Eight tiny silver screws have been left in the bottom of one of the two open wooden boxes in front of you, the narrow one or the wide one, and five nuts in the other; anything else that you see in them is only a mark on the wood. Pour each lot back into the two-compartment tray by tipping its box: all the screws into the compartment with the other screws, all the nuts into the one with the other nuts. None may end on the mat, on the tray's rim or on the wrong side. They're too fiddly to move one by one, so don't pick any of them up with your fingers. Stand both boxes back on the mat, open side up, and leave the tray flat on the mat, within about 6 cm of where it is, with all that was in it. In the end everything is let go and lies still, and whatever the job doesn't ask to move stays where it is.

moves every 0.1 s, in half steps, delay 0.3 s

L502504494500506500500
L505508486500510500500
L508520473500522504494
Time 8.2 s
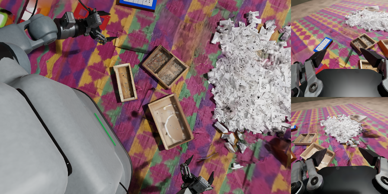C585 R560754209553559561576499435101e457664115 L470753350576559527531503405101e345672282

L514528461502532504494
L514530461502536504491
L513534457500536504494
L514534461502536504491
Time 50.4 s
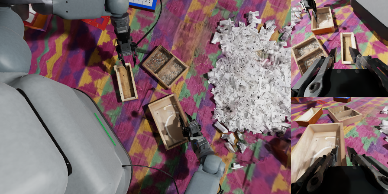C585 R545804259471562573593500537033e523694157 L483782309514570430402500481038e398685342

hold
R500480498
R500460496
R507430486
R513408479
R518410463
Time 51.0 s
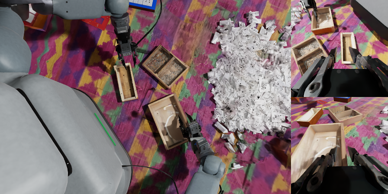C585 R545803258471563572593500537037e523692154 L483782309514570430402500481038e398685342

R519418457
R510442469
R505456490
R498476502
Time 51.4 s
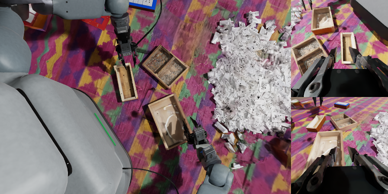C585 R548787251471563572593500537037e525683143 L483782309514570430402500481038e398685342

R502490502
hold
hold
hold
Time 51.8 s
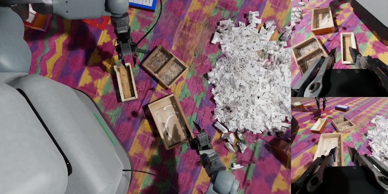C585 R549780248471563572593500537037e525678138 L483782309514570430402500481038e398685342

hold
hold
hold
hold
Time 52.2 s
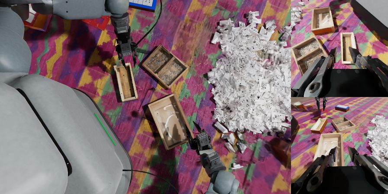C585 R549780248471563572593500537037e525678138 L483782309514570430402500481038e398685342

hold
hold
hold
hold
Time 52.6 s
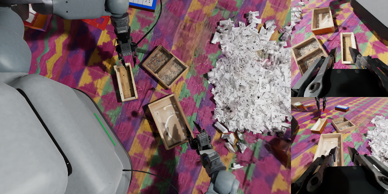C585 R549780248471563573593500537037e525678138 L483782309514570430402500481038e398685342

hold
hold
hold
hold
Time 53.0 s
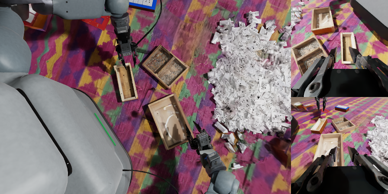C585 R549780248471563573593500537037e525678138 L483782309514570430402500481038e398685342

done
